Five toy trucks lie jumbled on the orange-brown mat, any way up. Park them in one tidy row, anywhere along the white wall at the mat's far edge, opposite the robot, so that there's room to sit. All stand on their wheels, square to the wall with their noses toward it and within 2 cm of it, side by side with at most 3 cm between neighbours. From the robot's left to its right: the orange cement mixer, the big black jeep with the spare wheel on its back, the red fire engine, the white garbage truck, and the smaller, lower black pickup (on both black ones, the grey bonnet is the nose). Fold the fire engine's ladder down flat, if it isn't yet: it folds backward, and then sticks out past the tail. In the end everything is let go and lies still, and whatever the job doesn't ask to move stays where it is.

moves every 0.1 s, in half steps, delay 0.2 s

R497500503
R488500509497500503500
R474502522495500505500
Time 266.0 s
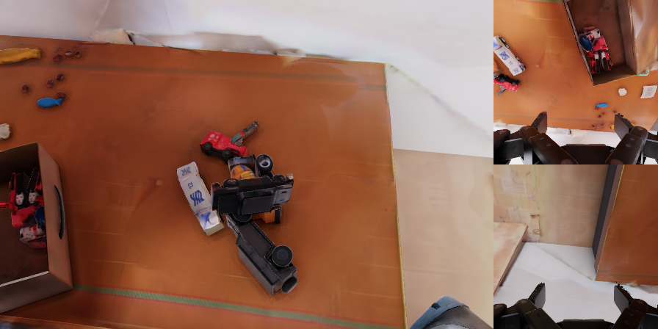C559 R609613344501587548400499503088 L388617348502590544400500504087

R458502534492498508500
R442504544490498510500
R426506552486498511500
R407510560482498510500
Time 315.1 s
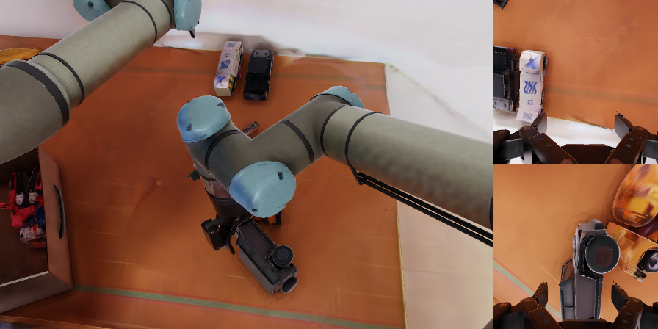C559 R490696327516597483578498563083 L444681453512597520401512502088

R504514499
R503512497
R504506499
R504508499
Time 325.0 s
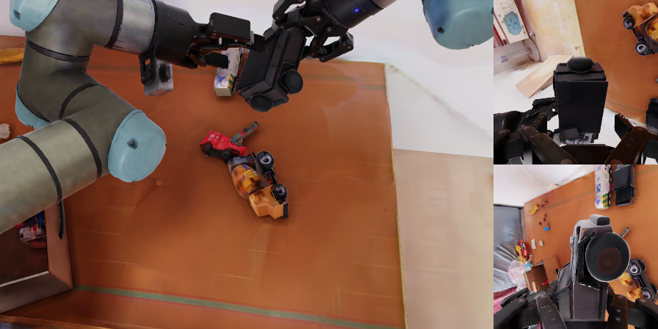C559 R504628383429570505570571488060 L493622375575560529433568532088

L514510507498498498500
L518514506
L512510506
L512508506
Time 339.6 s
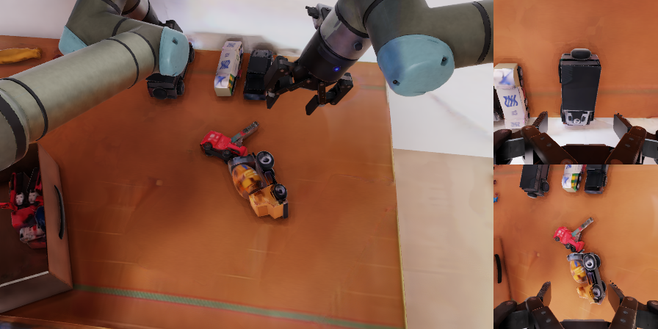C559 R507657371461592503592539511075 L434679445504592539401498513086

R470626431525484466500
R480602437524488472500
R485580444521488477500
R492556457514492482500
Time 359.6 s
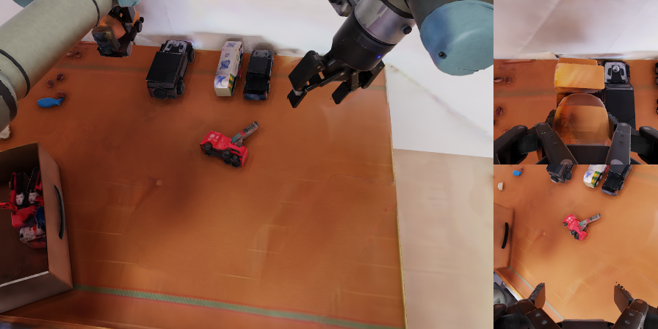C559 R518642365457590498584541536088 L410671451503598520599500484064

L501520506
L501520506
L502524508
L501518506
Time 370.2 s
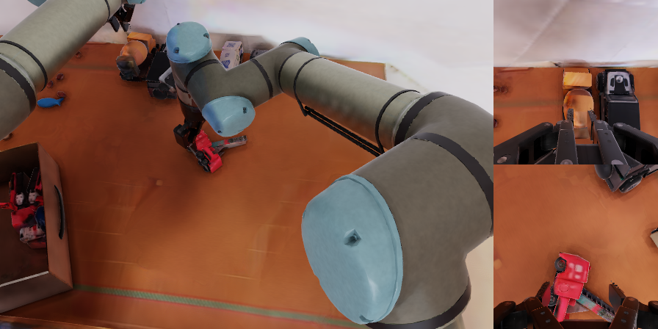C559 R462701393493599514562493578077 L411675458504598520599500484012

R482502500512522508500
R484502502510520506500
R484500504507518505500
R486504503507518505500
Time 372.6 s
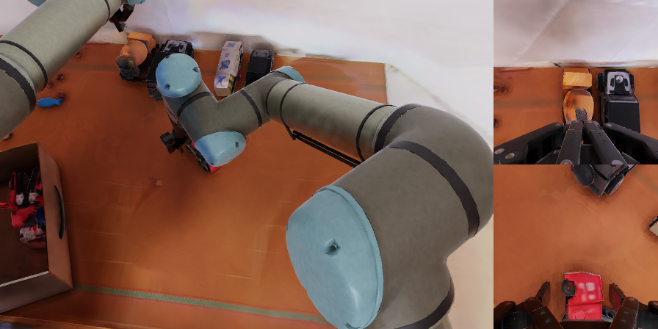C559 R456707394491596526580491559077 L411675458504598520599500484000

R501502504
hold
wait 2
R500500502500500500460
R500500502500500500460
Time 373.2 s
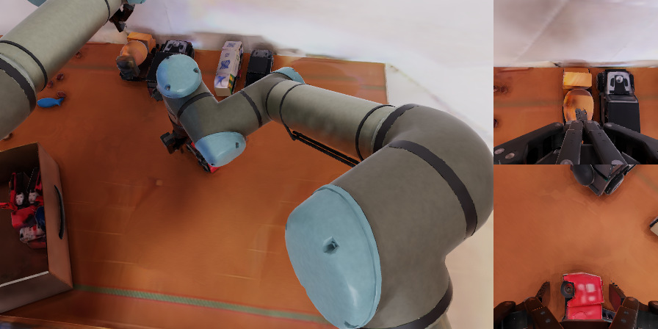C559 R456708395491596527580491559077 L411675458504598520599500484000

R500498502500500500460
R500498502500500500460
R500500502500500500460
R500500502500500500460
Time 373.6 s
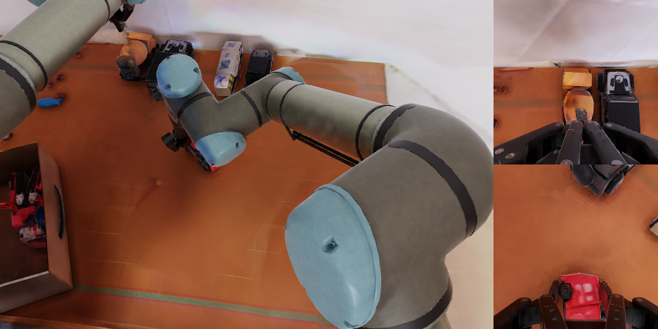C559 R456708395491596527580491559055 L411675458504598520599500484000

R500500500500500500460
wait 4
R500452498502498500490
R499406496504496499490
R493398489510480500490
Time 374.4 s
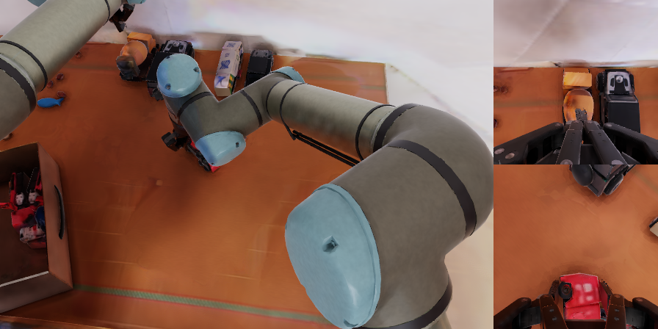C559 R456707395492596526580491559055 L411675458504598520599500484000

R487428480516468498490
R488460472520460498490
R487466470520462498490
R490468472520460498490
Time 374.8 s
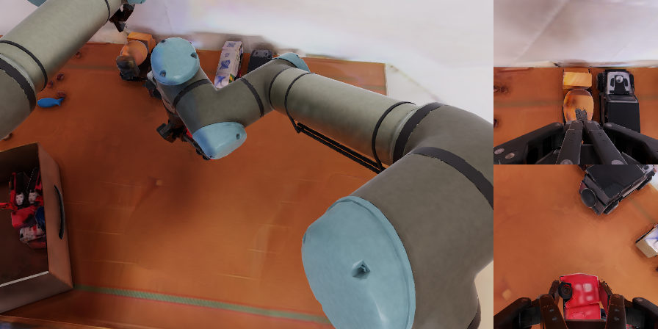C559 R455693393488594531572486568055 L411675458504598520599500484000

R488468472520460498490
R488468472520460498490
R487468470520460498490
R487468470520460498490
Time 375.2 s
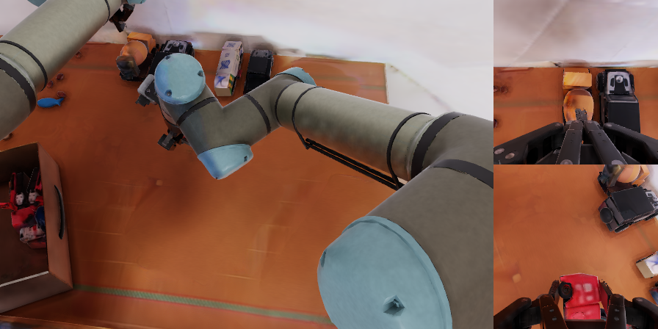C559 R453688388481590539552475582055 L411675458504598520599500484000

R488468472520460498490
R488470472520460498490
R488468472520460498490
R487468470520460498490
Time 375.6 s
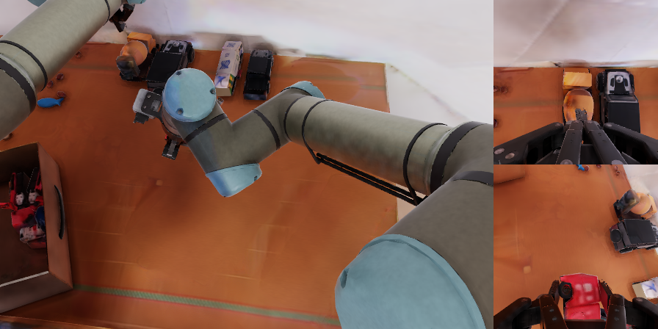C559 R451683383472585544530464588055 L411675458504598520599500484000

R487468470520460498490
R487470470520460498490
R487468470520462498490
R490468472520462498490
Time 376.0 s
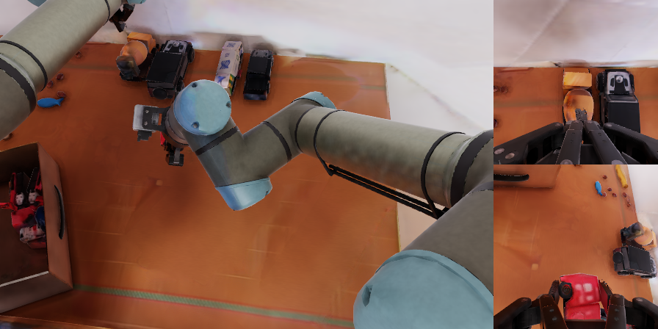C559 R448678378462580546507453588055 L411675458504598520599500484000

R490468472520462498490
R490470472520460498490
R490470472520460498490
R490468474520460498490
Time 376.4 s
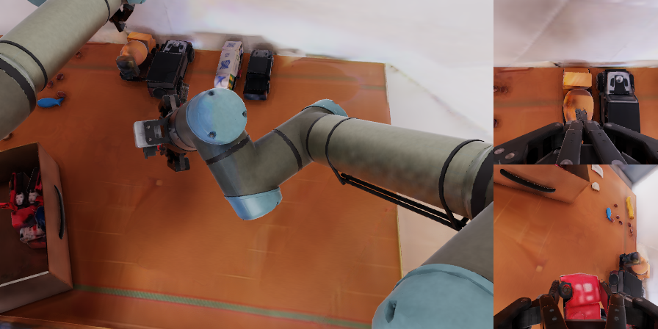C559 R446673373452575545485442580055 L411675458504598520599500484000

R490468474520462498490
R490468472520462498490
R490470472520460498490
R494480481514474499490
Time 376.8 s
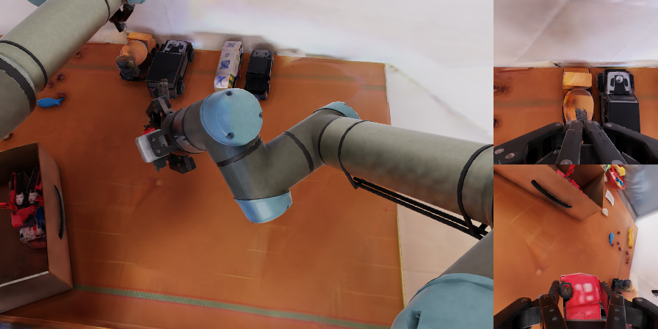C559 R444668368442571540465434566055 L411675458504598520599500484000

R498490492506490501490
hold
hold
hold
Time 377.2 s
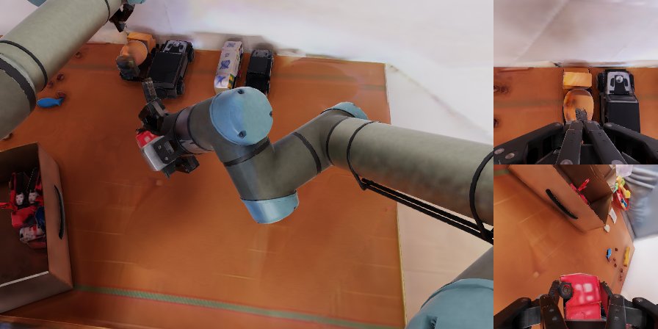C559 R443665365437569537456430556055 L411675458504598520599500484000

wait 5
L504500491496504501500
L512500462487514497500
L528496422475530491500
L541488380466544485500
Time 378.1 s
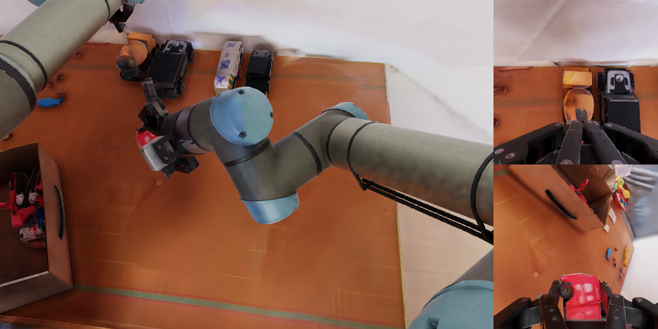C559 R443665365437568537456429556055 L411676456504598518598499483000

L545478346460552478500
L550464323455556471500
L555448309454556461500
L555432309455552457500
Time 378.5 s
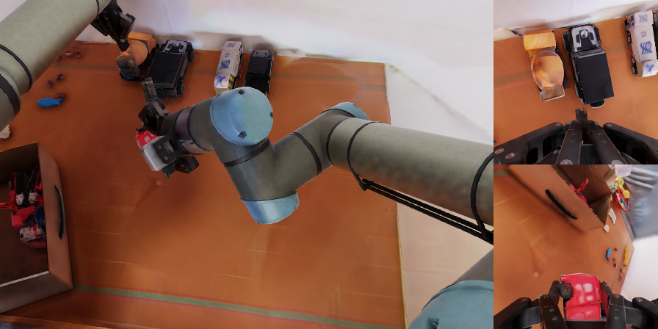C559 R443665365437568537456429556055 L418673434516599493589483458000

L553420318461544453500
L547416338465536455500
L540422366472528459500
L531436401480520468500
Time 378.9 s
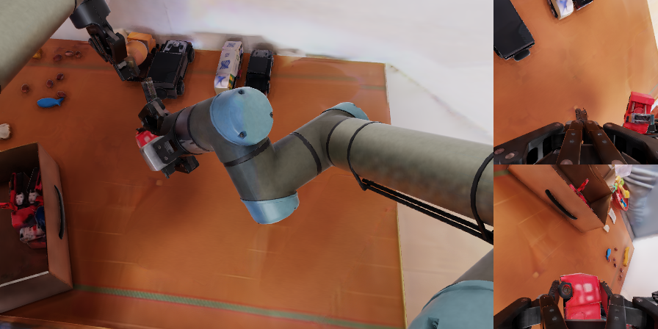C559 R443665365437568537456429556055 L428660400534585460564448443000

L517458441489510478500
L508482474496504491500
L503496493
hold
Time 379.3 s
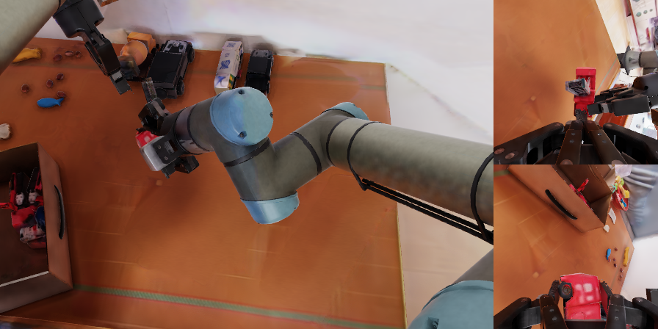C559 R443665365437568537456429556055 L433650383543572446545431444000

hold
hold
L505506497
L509512496
L513516495
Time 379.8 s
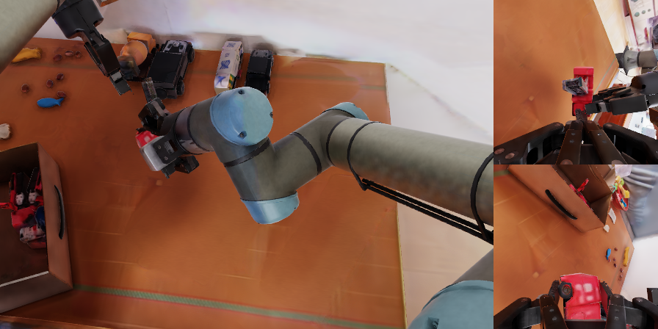C559 R443665365437568537456429556055 L433649382544572446545431444000

L514514497
L516512498
L518510500
L519510502
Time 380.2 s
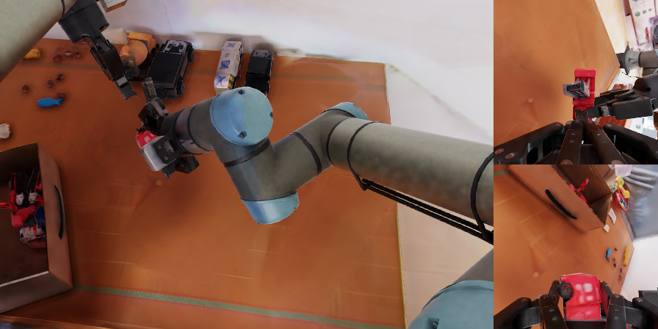C559 R443665365437568537456429556055 L435652382543572446545431444000

L519510502
L518510506498500500500
L520508508496502501500
L519506512
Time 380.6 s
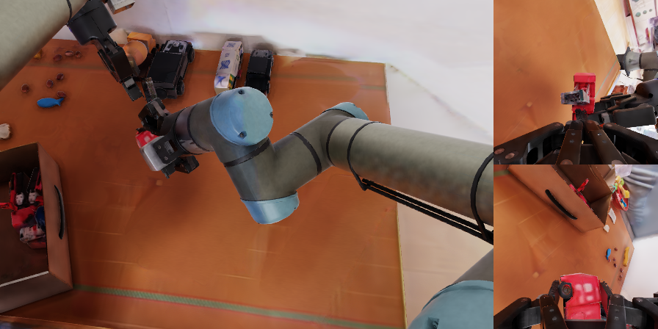C559 R443665365437568537456429556055 L438653382543572446545431444000

L519504510497504503500
L519504510
L519504510497506505500
L519504510497506505500
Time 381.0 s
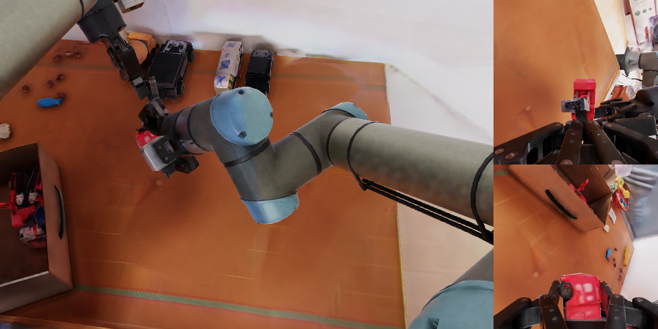C559 R443665365437568537456429556055 L441654383542572444545430444000

L519504510497506505500
L518506506497504503500
L518508506495504503500
L520510506495506505500
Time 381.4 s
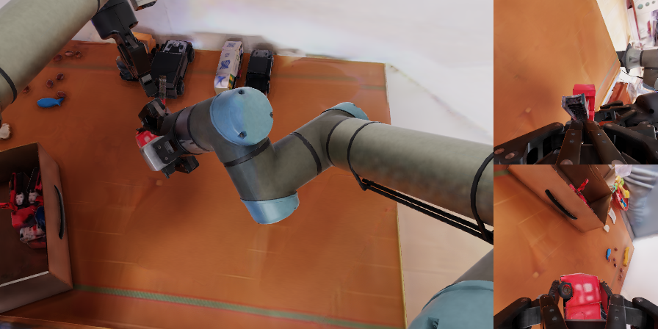C559 R443665365437568537456429556055 L445655385538572442545430444000

L520508506497506505500
L519508502497506505500
L516510500497504505500
L516510500497504505500
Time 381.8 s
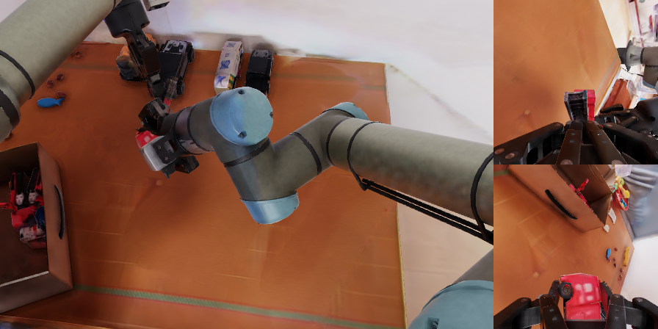C559 R443665365437568537456429556055 L448656386534571439545430444000

L516510500497504503500
L515508501497504503500
L512508499
L510508498498502502500
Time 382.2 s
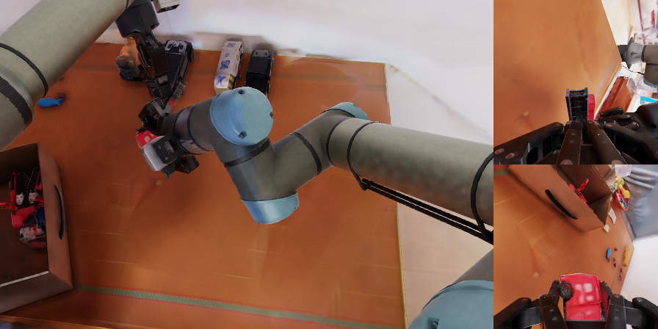C559 R443665365437568537456429556055 L451657386531571437545430444000

L510508498498502502500
L508510498
L508508498498502502500
L506506499
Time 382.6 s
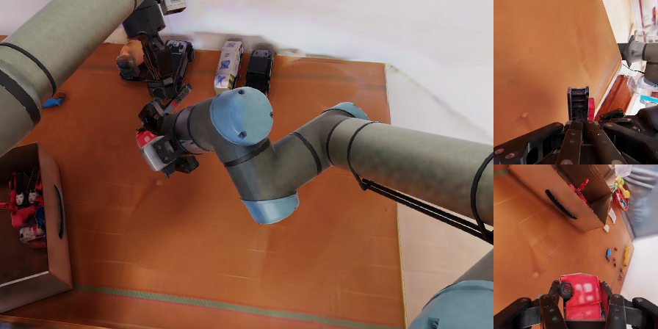C559 R443665365437568537456429556055 L453658386529571436545430444000

L505506497498504502500
L506506499
L506506499
L504506499
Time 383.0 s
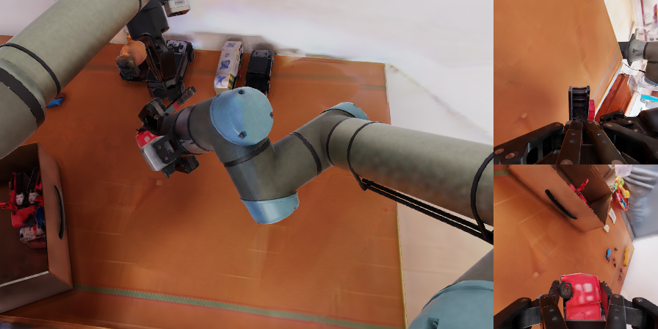C559 R443665365437568537456429556055 L454659385528571435545430444000

L502504500
hold
L499494506
L496490511
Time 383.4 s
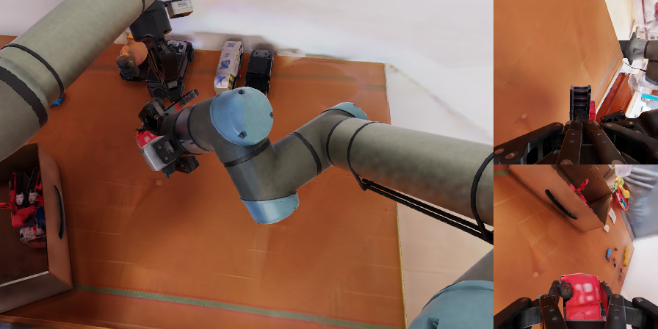C559 R443665365437568537456429556055 L455660385527571435545431444000

L496490511
L495498505
hold
hold
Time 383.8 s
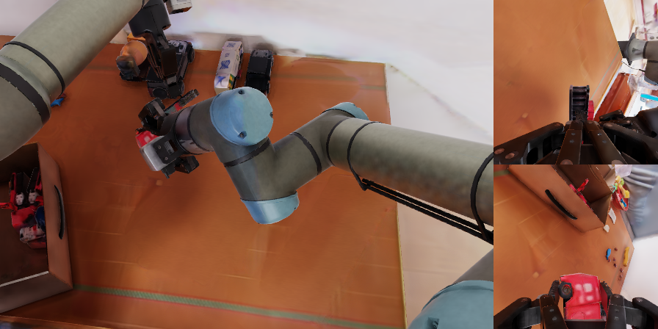C559 R443665365437568537456429556055 L455658386527571435545431444000

hold
hold
L500502500498500500540
L500500500498500500540
L500500500498500500540
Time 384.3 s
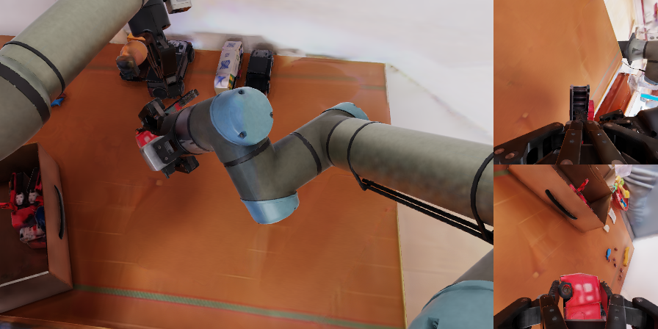C559 R443665365437568537456429556055 L454658386527570434545430444001

L500498500500500500540
L500500500500500500535
L500500500500500500522
L500500500500500500510
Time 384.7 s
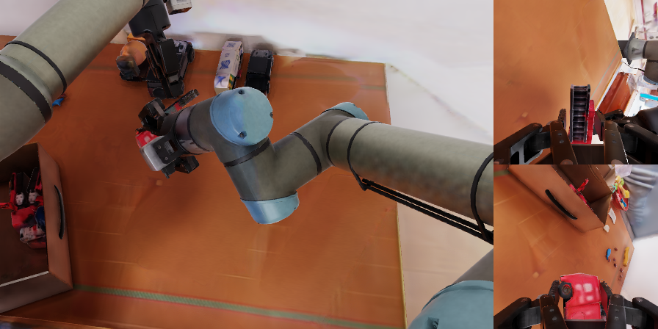C559 R443665365437568537456429556055 L454658386527570434545430444047

hold
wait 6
L503502493
L504506489
L505506485
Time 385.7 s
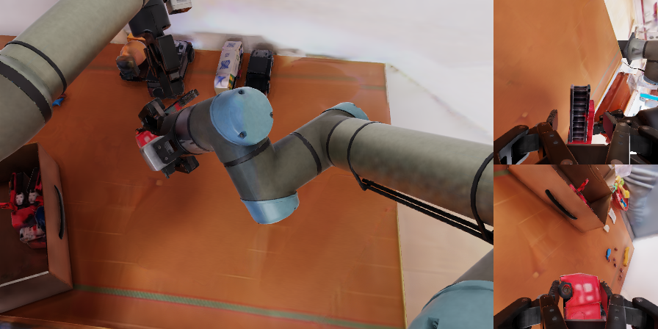C559 R443665365437568537456429556055 L454658386527570434545430444063

L504504491
L502504491
L504504491
L504506489
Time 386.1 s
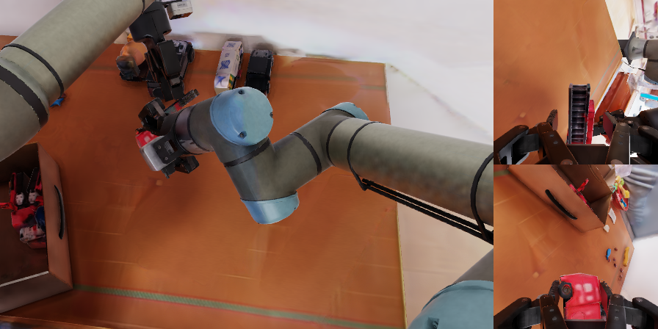C559 R443665365437568537456429556055 L455660384527570434545430444063

L506504490
L505506493
L505504493
L503504493
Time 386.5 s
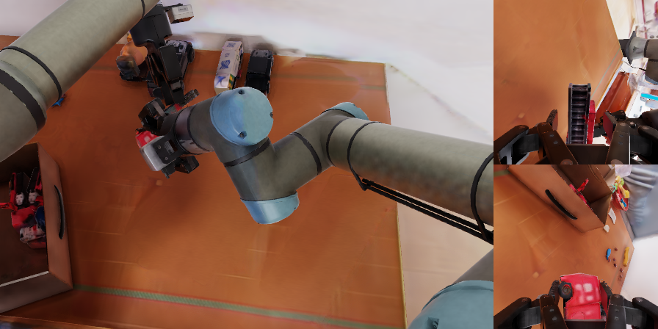C559 R443665365437568537456429556055 L455661383527570434545430444063

L503502493
L503502495
L503502497
L503502497
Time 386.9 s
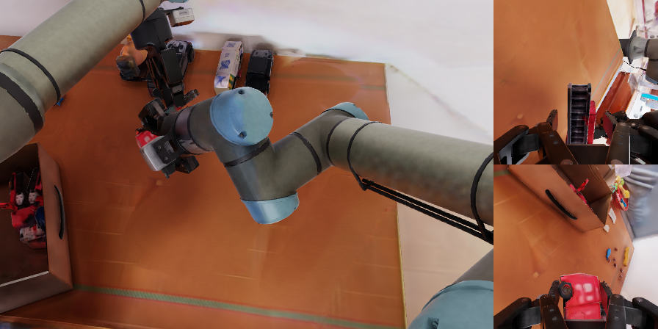C559 R443665365437568537456429556055 L455662381527570434545430444063

L503502495
L505502495
L505502495
L503502497
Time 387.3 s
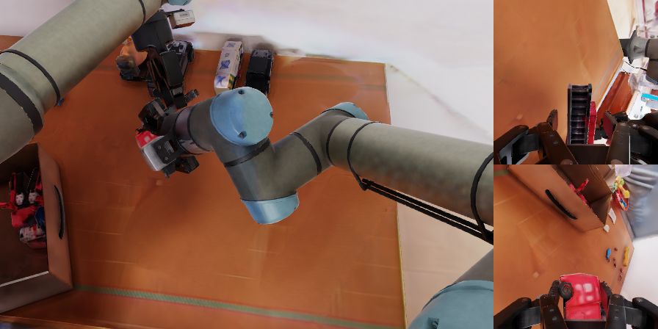C559 R443665365437568537456429556055 L455663381527570434545430444063

L503502495
L503502495
L503502495
L503502497
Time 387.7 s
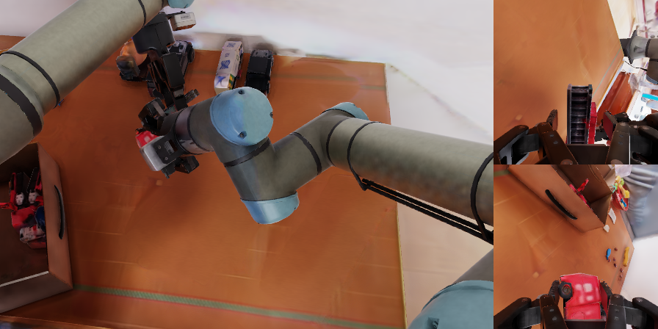C559 R443665365437568537456429556055 L456663380527570434545430444063

L503502497
hold
hold
hold
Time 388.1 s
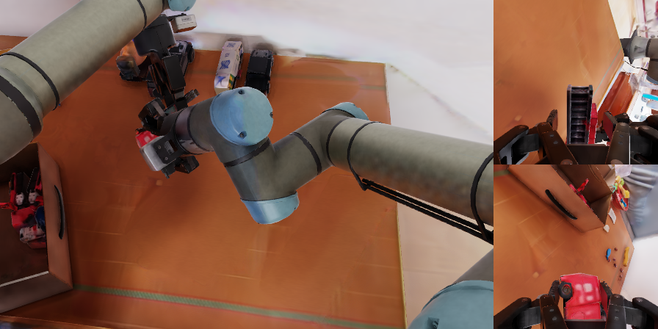C559 R443665365437568537456429556055 L456664380527570434545430444063

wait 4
L500500500500500502460
L500500500500500502460
L500500500500500500460
L500500500500500500460
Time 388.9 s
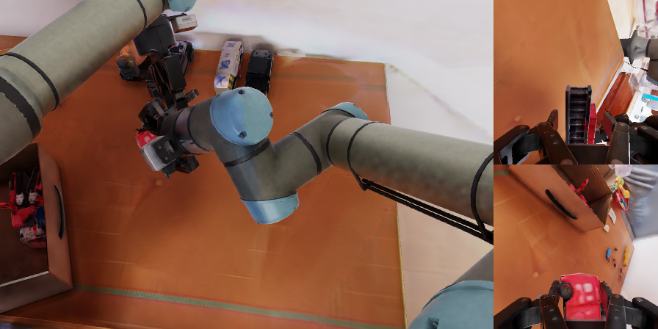C559 R443665365437568537456429556055 L456664379527570434545430444053

L500500500500500500460
L498500500500500500460
L500500500500500500460
hold
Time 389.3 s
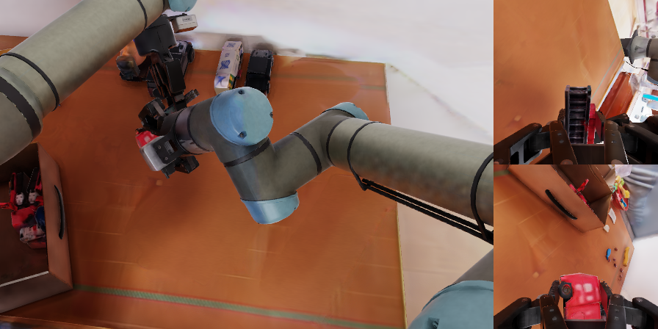C559 R443665365437568537456429556055 L456664379527570434545430444041

hold
hold
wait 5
R500500500500500500516
R500500500500500500516
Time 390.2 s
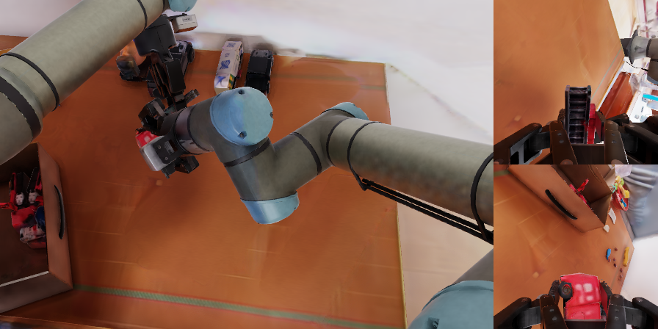C559 R443665365437568537456429556055 L456664379527570434545430444041

R500500500500500500516
R500500500500500500512
hold
hold
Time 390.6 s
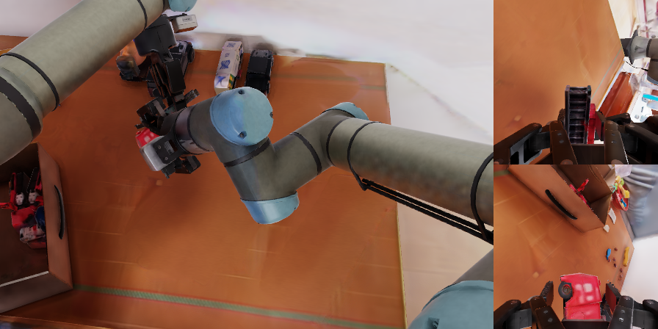C559 R443665365437568537456429556070 L456664379527570434545430444041

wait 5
R522478489
R542454476
R560436466
R558438466
R560438468
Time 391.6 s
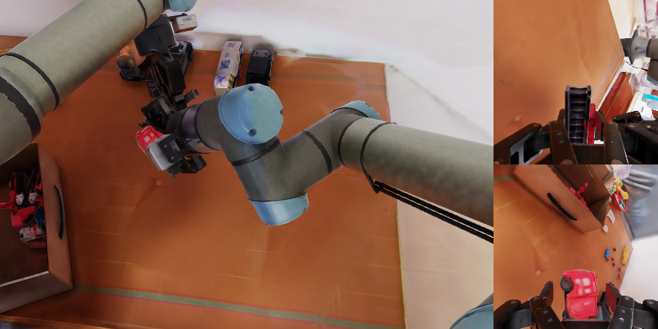C559 R447660362437568537456429556070 L456664379527570434545430444041

R558438468
R539462481
R517486492
R502504502
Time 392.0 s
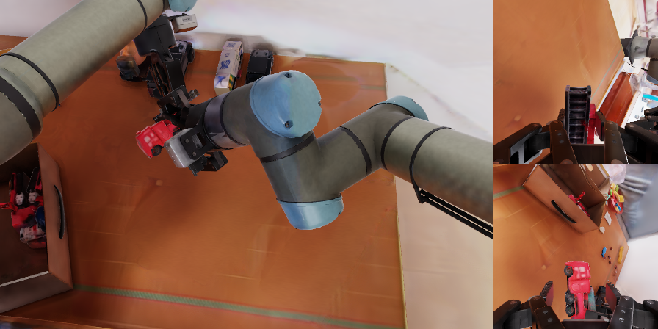C559 R458648356437568537456429555070 L456664379527570434545430444041

R502504502
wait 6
R519484485
R563452451
R600428418
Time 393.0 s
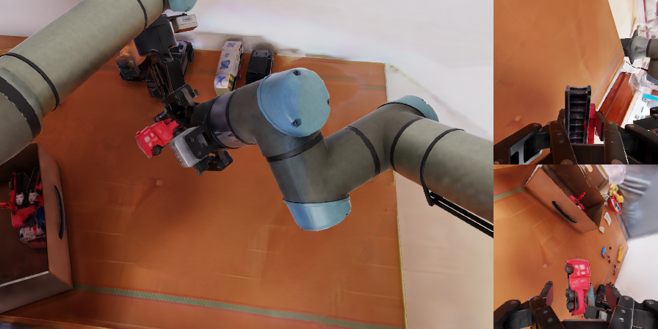C559 R459647355437568537456430556070 L456664379527570434545430444041

R593436422
R548468456
R512490489
hold
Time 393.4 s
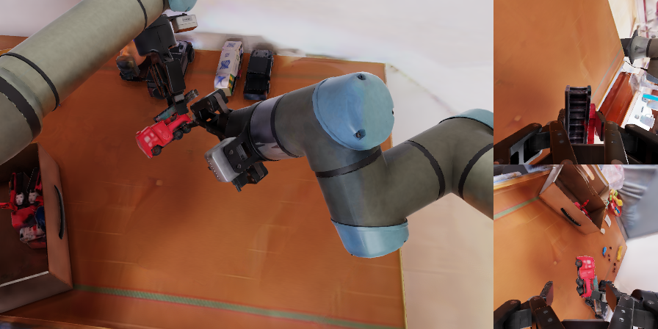C559 R474638343437568537456430556070 L456664379527570434545430444041

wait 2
L498500502502502500490
L497502507505506495490
L497506515510514492490
L499508523517522486490
L497512531523528483490
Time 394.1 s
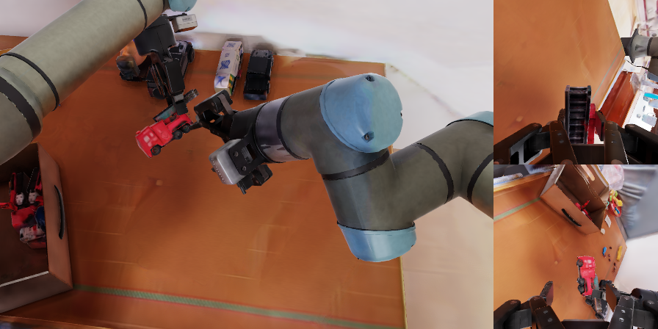C559 R474637343437568537456429556070 L456664380526571435543431442041

L498516537526534480490
L498516544530540477490
L497518550532548476490
L498518556534552476490
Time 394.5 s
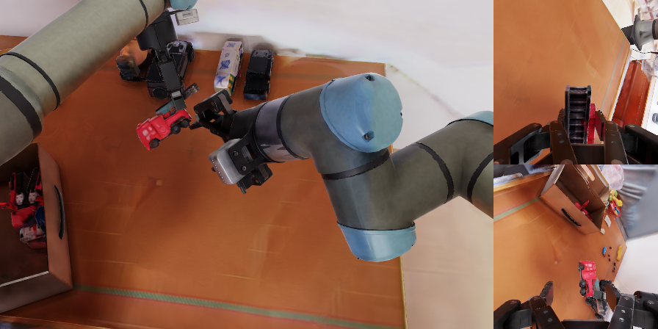C559 R474637343437568537456429556070 L456666386523577441523437426041

L497516560536556478490
L498514564538558477490
L499512568538560479490
L502508571538562479490
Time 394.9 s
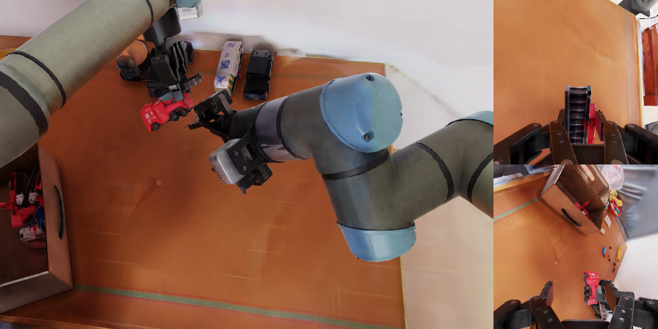C559 R474637343437568537456429556070 L455669396518586453486454412041

L502506571537562483490
L500502572536562486490
L499500570535560490490
L501496567533558493490
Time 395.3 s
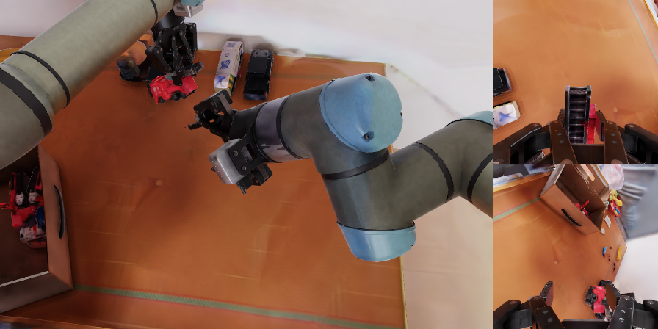C559 R474637343437568537456429556070 L455670409513594469448480417041

L502496563530554495490
L503494559526550496490
L502494553522544499490
L502492545520538500490
